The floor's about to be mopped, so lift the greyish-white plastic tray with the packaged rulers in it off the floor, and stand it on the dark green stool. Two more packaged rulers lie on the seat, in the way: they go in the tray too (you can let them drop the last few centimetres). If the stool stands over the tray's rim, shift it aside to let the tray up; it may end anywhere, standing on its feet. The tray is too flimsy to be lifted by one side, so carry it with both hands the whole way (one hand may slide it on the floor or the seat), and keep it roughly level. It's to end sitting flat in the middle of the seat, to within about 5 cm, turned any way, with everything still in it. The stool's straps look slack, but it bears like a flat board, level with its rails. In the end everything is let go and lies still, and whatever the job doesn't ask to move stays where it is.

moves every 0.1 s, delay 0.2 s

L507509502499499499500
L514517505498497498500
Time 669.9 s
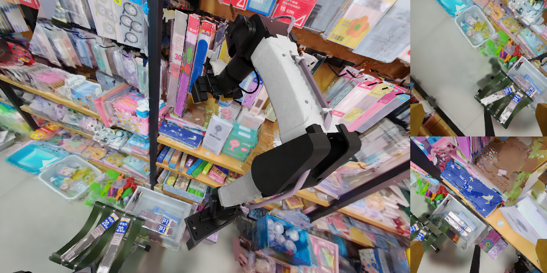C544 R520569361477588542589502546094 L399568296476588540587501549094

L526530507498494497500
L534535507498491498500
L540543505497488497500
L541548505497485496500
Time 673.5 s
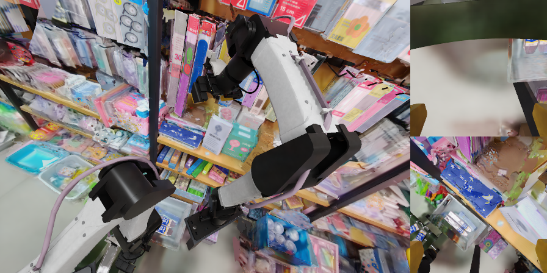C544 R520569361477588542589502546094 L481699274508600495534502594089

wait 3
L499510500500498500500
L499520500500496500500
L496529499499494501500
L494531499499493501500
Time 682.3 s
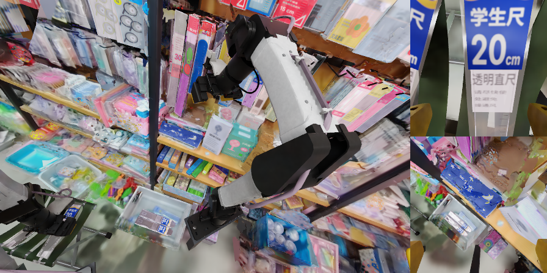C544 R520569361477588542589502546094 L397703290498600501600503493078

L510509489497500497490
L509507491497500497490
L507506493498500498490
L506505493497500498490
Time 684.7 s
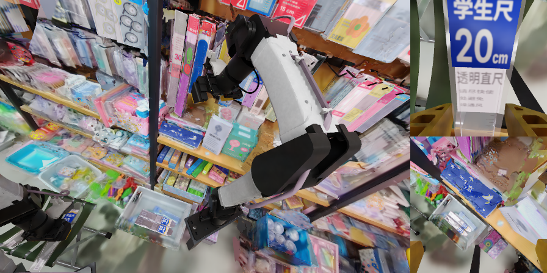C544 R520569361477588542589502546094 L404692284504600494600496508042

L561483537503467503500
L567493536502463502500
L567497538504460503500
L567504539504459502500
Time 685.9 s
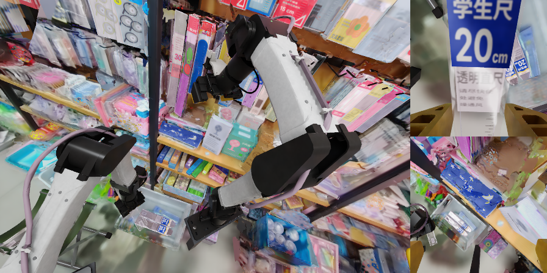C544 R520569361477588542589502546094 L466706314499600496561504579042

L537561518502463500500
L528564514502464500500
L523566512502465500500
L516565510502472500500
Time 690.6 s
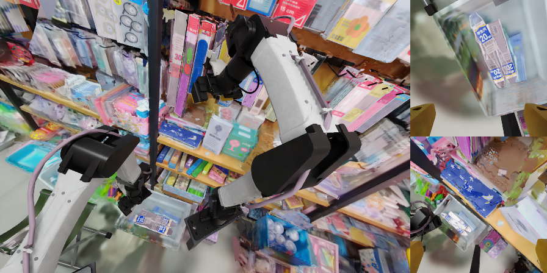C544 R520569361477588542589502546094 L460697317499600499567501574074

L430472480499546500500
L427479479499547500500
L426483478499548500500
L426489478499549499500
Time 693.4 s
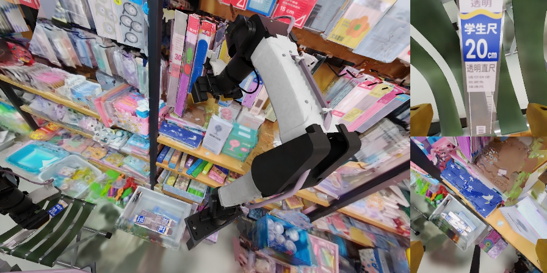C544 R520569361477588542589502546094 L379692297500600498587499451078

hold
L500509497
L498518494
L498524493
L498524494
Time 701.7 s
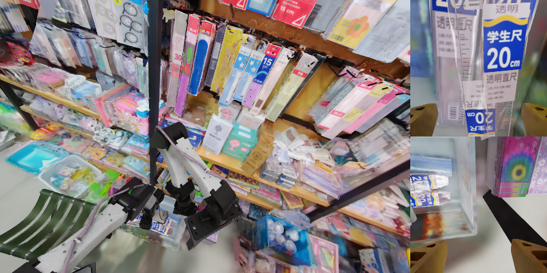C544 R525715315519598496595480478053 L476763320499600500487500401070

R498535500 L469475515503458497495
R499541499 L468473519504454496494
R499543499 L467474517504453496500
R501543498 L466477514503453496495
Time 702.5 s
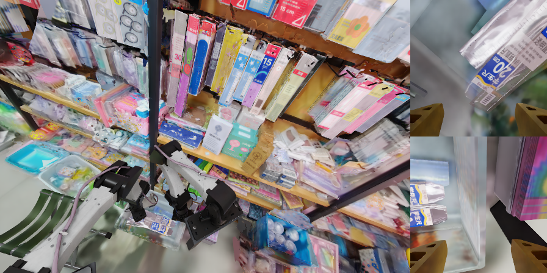C544 R526741315520598495595480477053 L458750327500600508564506423058

R503518500 L459495515504452496500
R501510501 L465499513504458496500
R500504501 L471502513504464497500
L482502511503476498500
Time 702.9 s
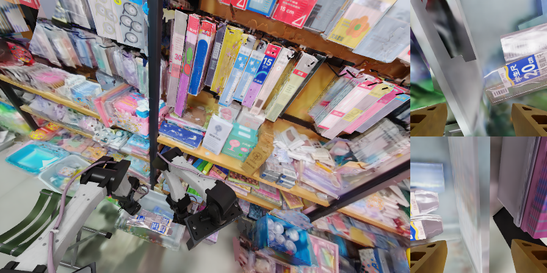C544 R527749314519598495595480476053 L446749330499599511591505460053

L489503505502486499500
L493505497500492500500
L494506494499495500500
L494505494499496500500
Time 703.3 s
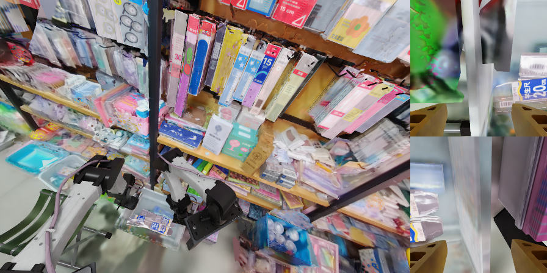C544 R527749314519598495595480476053 L444748334499599514597505476053

L494505494499497501500
L494505495
L495505495
L497505494
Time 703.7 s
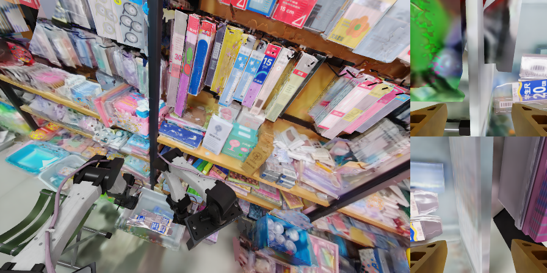C544 R527749314519598495595480477053 L443748334498599514598505479053

L499506493
L500506492
L500504494
L500501498
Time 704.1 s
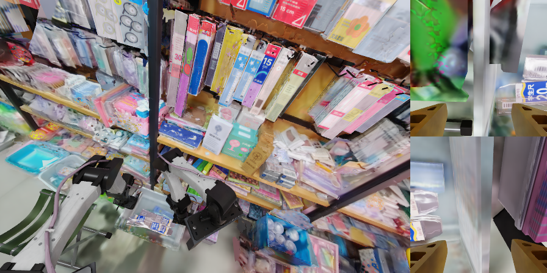C544 R527749314519598495595480478053 L442749334497599514598505479053

hold
hold
R502507500 L499505494
R504515500 L497510487
R508521497 L497519485
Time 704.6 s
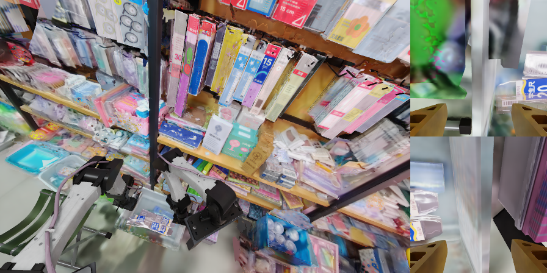C544 R527749315519598496595481478053 L442749333497599514598505479053

R511523494 L497526484
R511521494 L498528491
R510520495 L499524499
R509514496 L499515504
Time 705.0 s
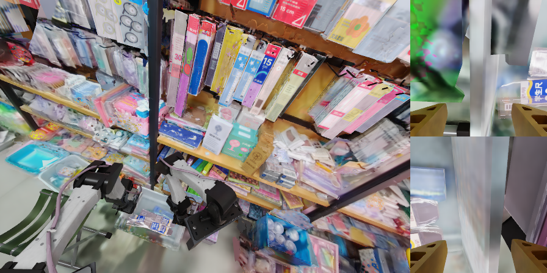C544 R527757315518598497596482477053 L441757329497599513598505480053

R508509495 L500509504
R507504495 L500505501
R506502495 L500503500
R506501495 L500502498
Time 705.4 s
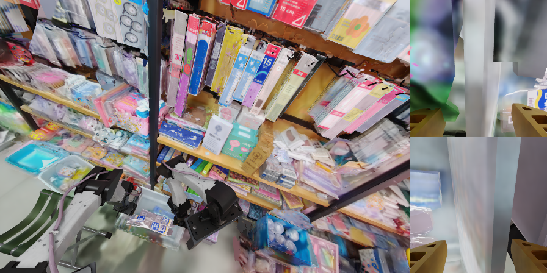C544 R528761315517598497596482477053 L441761331497599515598506480053

R506501495 L500501497
R507500495499500498491 L500501497499501500491
R507500495499501498491 L500500497499501500491
R506500495499501499482 L500500497499501500482
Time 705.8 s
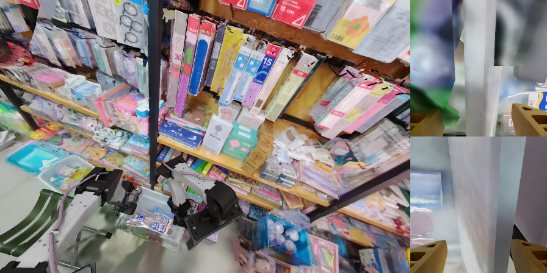C544 R528761315518598497596482478048 L441761331497599515598506480049

R504500496499501499482 L500500497499501500482
R502499498499500499482 L500500498499501500482
R501499499500500500482 L500500498499501500482
R499500500500500501484 L500500499500500500484
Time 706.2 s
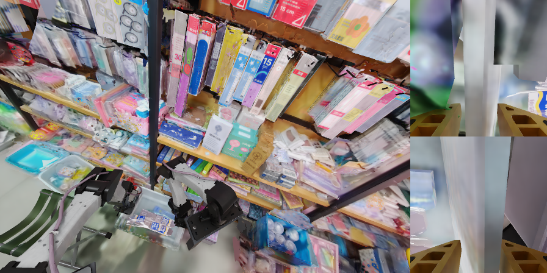C544 R530761314520598496595480477023 L441761331497599514598505480023

R499499500500500501491 L498500500500500500487
R499500500500500500491 L498500500500500501492
R499500500500499500491 L498500500500500501492
L498500500500500501492
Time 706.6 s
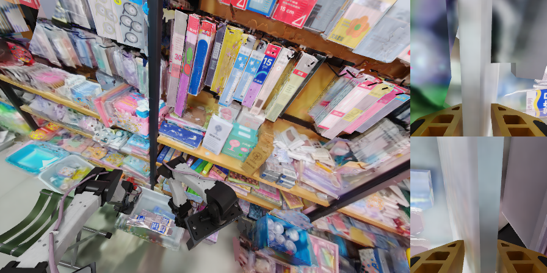C544 R530761314519598496595480477023 L441761331499599514598504480018

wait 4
R499492500 L498491500
R499484500 L498482500
R498471501 L497468504
R496459505 L496455512
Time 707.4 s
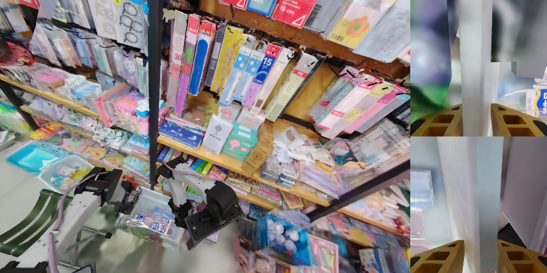C544 R530761313518598495596482478022 L441761328499599513598503481018

R492448513504502499490 L493439523504502503490
R489441519506503499490 L490428532506503504490
R488435519507504498490 L489421533507503504490
R489432517507504498490 L490418531507503504490
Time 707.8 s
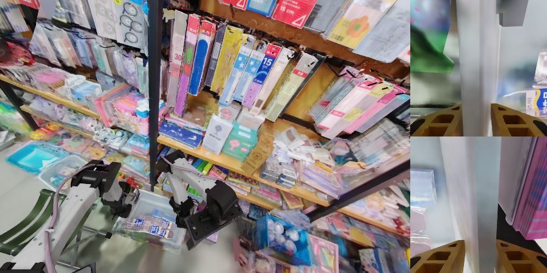C544 R530746310517598491596481481021 L441748323501600507598500482018

R490431515506504498490 L491417529506503504490
R492430514506504498490 L492417528506503504490
R492430513506503498490 L492417527506502504490
R493430511505503498490 L493417525506502504490
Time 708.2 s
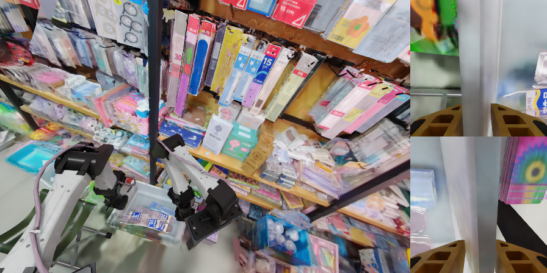C544 R526723313517598492596482480021 L438726326501600508598501482018

R493430510505503498490 L493417524507502504490
R493430511506503498490 L493416524507503504490
R490431510506503499490 L490416522507503504490
R487433510507503499490 L487416523508503505490
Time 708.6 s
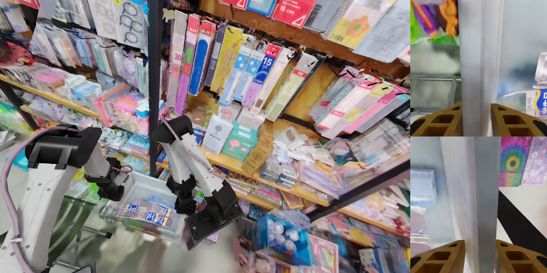C544 R524700313518598490596480481021 L436704327502600506599499483018

R477438506507503500490 L478419518508503505490
R468442502507503500490 L469422514508503505490
R457453496506502500490 L456433508508503506490
R446463494507502501490 L447441505509503506490
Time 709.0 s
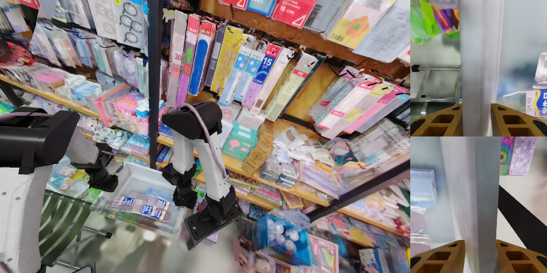C544 R519678312520598490596479480021 L431683327503600505598498482018

R438476491507502501490 L439454502509503506490
R436484487506503501490 L437462499509504505490
R435491483505503500490 L437471497508504505490
R434497480503503500490 L436477494507504505490
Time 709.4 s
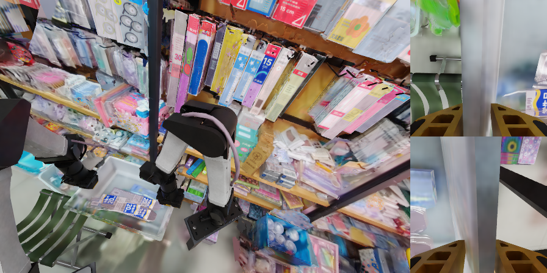C544 R501668308520598493596479480021 L412673322503600508599499483018

R433499479503504500490 L435478495507505505490
R433499479503505500490 L435478499507506505490
R434500478503506500490 L436481501507507505490
R437501476502506499490 L439486500506507503490
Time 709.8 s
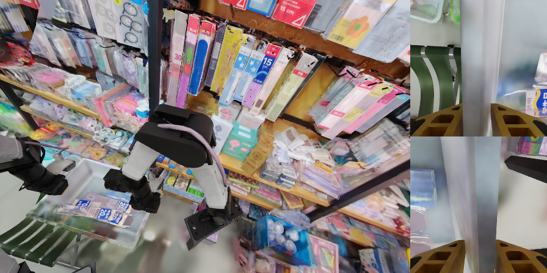C544 R478668301519598495596481482021 L389671313501600509599501486018

R441501476501505499490 L444490498505506502490
R443501476501505499490 L446489498505506502490
R450500480501505499490 L453488501506506503490
R455500482501505499490 L458487504506506503490
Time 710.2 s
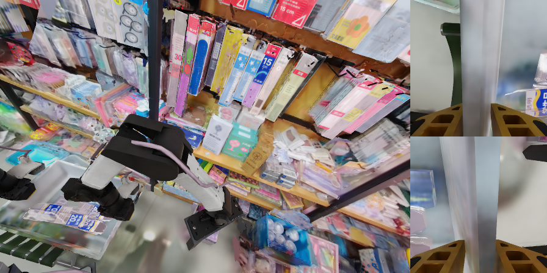C544 R458669294519598496596480481022 L369671306500600510599501485018

R460499484501505499490 L463487507505506502490
R461499485500505500490 L464487508505506502490
R461500485501505500490 L464488507506506502490
R462502485501504500490 L465490505506505502490
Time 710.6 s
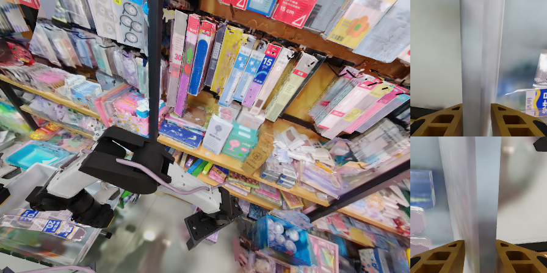C544 R444669289520598496596480481022 L355672302500600510599501485018

R468507487500505501490 L471496507505505502490
R474511490500505501490 L477500510505506502490
R483514493500505500490 L485505513505505502490
R487516495500504500490 L490507512505505501490
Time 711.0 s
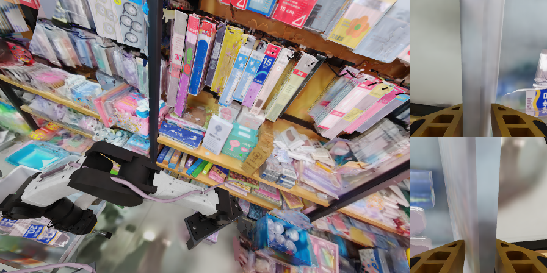C544 R434673285520598496596480480022 L345674298499599510599502484018

R492515497500504500490 L495505514505505501490
R494513498500504500490 L497503516505505502490
R495510499500504501490 L497499518505505502490
R494509499501504501490 L498497518505505502490
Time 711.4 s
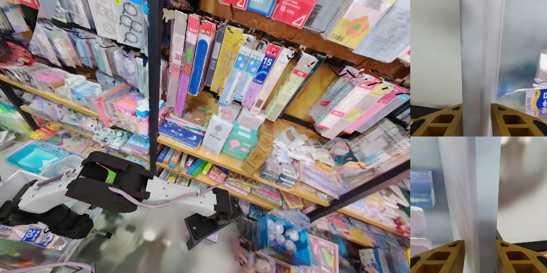C544 R432679283521598496596479481022 L343681297500600510599501484018

R495507499500503501490 L498497518505505502490
R495507499500503501490 L498497518505505501490
R496506499500503500490 L499497517505504501490
R497504499 L500496517504504501490
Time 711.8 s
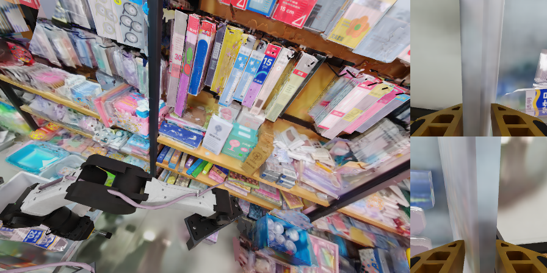C544 R432682283520598497596480480022 L343683297499599511599502484018

R498502498 L501496516504504501490
R498501498 L501496515504504500490
R498501498 L502496515504504500490
R498501498 L501496515504504500490
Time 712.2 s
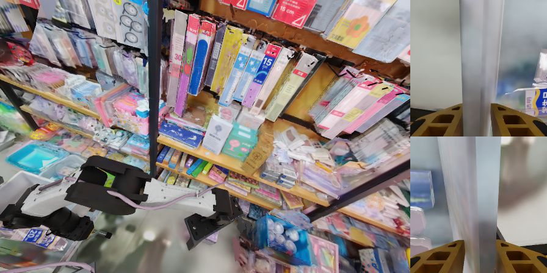C544 R431682284520598497596480480022 L342683298499599511599503484018

L502496514503504500490
L503496513503503500490
L503496512503503500490
L503496510503502500490
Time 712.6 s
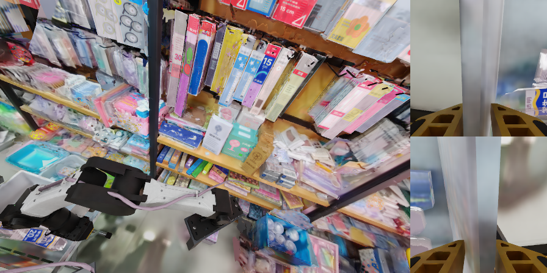C544 R431683284520598498596480478022 L342683299499599512598503482018

L502496508503502500490
L502496508503502500490
L502496508503502500490
L502496508503502500490
L502496508503502500490
L502496508503501500490
L502496508503501500490
L502496508503501500490
L502496508503501500490
L502496508
L502496507
R500500499499500500540 L502496507503501500540
R500500499499500500540 L502496507503501500540
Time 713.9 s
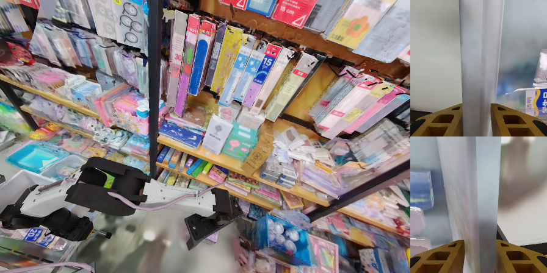C544 R431683283520598497595480478022 L342683299499599512598503481018

R498500501501499502537 L502496504502500499540
R498501503503499502515 L499496497501497499519
R498500504503499502507 L497496494501497499510
R500500504503499501500 L497496495500497499500
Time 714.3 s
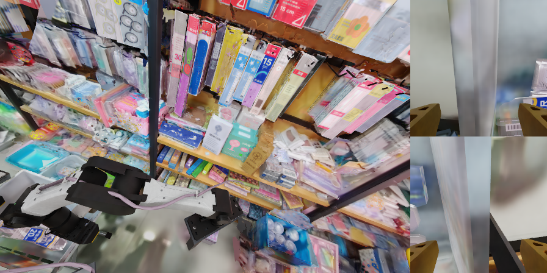C544 R431682282521598493595478477074 L344683303499599514597504477073

R502495504503499500500 L498492496
R502490504503499500500 L496487496
R500482502 L495480498
R499474502 L494473500501498502500
